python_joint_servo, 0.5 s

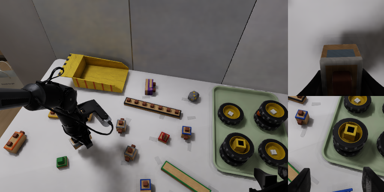R joints 22 36 -28 -7 39 8, 199 -241 221, 69 23 -69, 31 -95 -1, 50. L joints -9 96 -45 0 42 28, 258 267 57, 0 0 -100, -59 -80 0, 31. Camera -20 -9 693, 61 14 -78, 22 -97 0
right.servo_j([0.392, 0.626, -0.482, -0.125, 0.687, 0.138])
right.gripper.move(0.050)
left.servo_j([-0.152, 1.682, -0.781, -0.004, 0.734, 0.487])
left.gripper.move(0.031)

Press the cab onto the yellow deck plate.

right.servo_j([0.396, 0.626, -0.471, -0.129, 0.696, 0.137])
left.servo_j([-0.086, 1.592, -0.815, -0.009, 0.814, 0.436])
left.gripper.move(0.000)
